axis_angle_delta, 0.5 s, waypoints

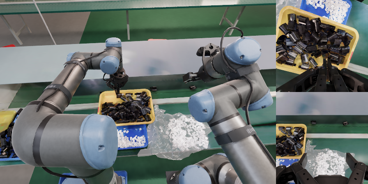R 372 -304 413, 49 2 -87, 3 -100 -1, 87. L 495 82 224, -14 4 -99, -33 94 8, 5. Camera -89 -11 908, 64 -3 -77, -6 -100 -1

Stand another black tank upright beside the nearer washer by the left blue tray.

right gripper: 8.8
left position: -3.5 5.9 6.1; rotation: -0.46 0.88 -0.14 5.9; gripper: 0.0
